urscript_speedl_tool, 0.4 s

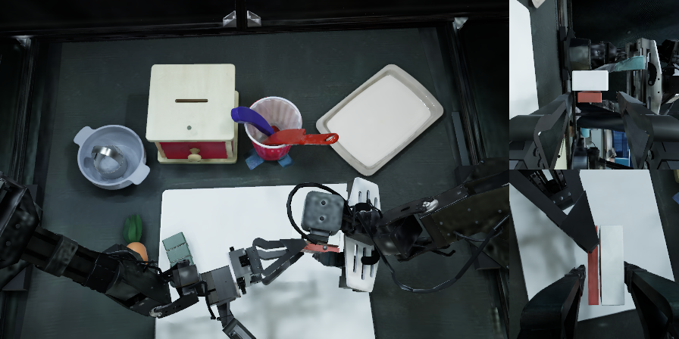R 96 727 160, -56 82 8, 15 0 99, 32. L 62 732 148, 96 1 28, 1 -100 -1, 50. Camera 866, 0 94 35, 100 0 0

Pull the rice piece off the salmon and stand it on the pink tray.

speedl(in_tool([0.000, 0.000, 0.000, 0.00, 0.00, 0.00]), a=5) # right
rq_move(166) # right
speedl(in_tool([0.005, 0.001, 0.002, -0.01, 0.01, 0.02]), a=5) # left
rq_move(74) # left
